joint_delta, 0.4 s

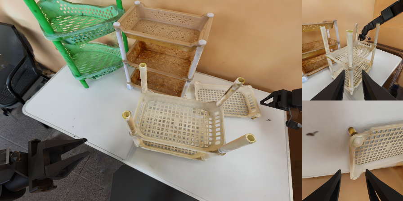R joints -33 71 67 -79 81 1 -35, 498 -471 78, 36 23 -91, 9 96 27, 41. L joints -41 -36 20 124 36 -58 2, 279 184 265, 43 -90 -4, -90 -43 0, 29. Torso joints 40. Base. Camera 219 26 586, 50 0 -87, 0 -100 0

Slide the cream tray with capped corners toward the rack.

R500477500522507500503501 L500500500500500500500501 B500500500
